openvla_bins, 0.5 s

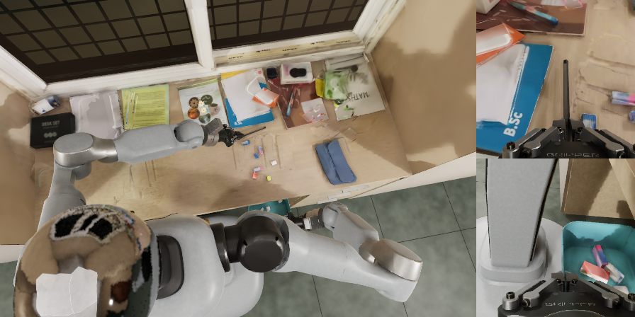R 133 287 1229, -75 25 61, -18 -97 18, 3. L 20 -97 1236, 64 -6 76, 38 89 -25, 7. Camera 1193, 0 -27 -96

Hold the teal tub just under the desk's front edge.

128 128 128 128 128 128 0 131 128 139 128 129 128 0
